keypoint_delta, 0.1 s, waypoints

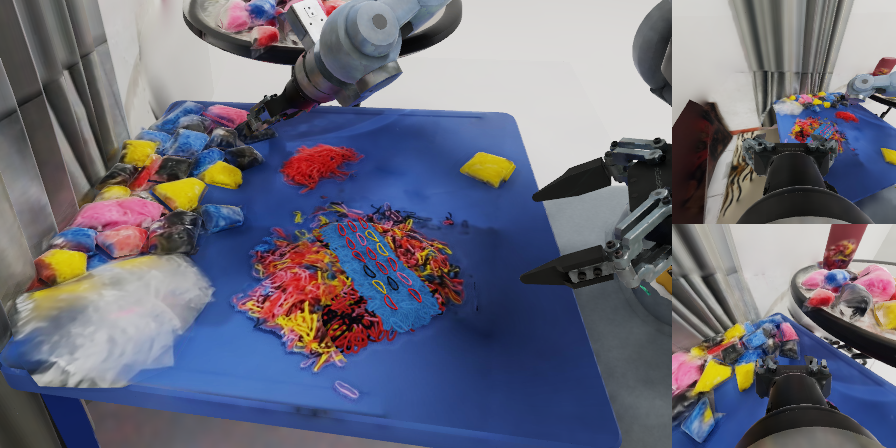R -106 519 868, -47 71 53, 75 0 66, 71. L 148 311 359, -77 59 23, 32 4 95, 103. Camera 558, 1 64 77, 100 -1 0

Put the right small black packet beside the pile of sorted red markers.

R489503509499498506513499504
